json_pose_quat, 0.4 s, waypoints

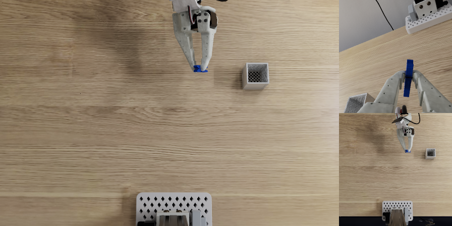R 277 48 86, 95 15 -27, 1 -89 -45, 8. Camera 463 3 648, -18 -2 -98, -4 100 -1
{"arm": {"position": [0.277, 0.048, 0.086], "rotation": [0.190, -0.786, 0.131, -0.573], "gripper": 0.008}}

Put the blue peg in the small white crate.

{"arm": {"position": [0.279, 0.119, 0.091], "rotation": [0.167, -0.742, -0.082, -0.644], "gripper": 0.000}}
